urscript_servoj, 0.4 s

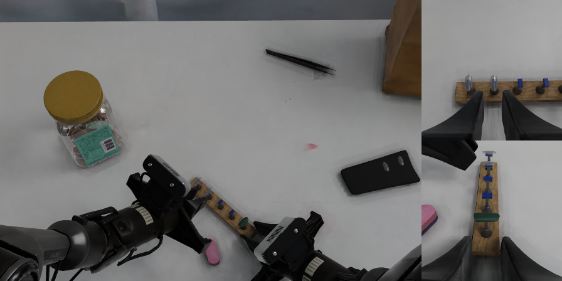R joints 29 123 -33 -4 -56 0, 289 13 14, 57 66 -49, 75 -66 -1, 23. L joints -13 106 -31 34 -30 -16, 334 109 46, 57 -50 -65, -66 -75 0, 16. Camera -15 21 881, 48 7 -87, 5 -100 -5
servoj([0.5036, 2.1519, -0.5767, -0.0614, -0.9797, 0.0043]) # right
rq_move(195) # right
servoj([-0.2240, 1.8477, -0.5463, 0.5884, -0.5308, -0.2728]) # left
rq_move(215) # left

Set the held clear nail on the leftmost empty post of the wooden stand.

rq_move(200) # right
servoj([-0.2240, 1.8461, -0.5444, 0.5898, -0.5271, -0.2731]) # left
rq_move(204) # left
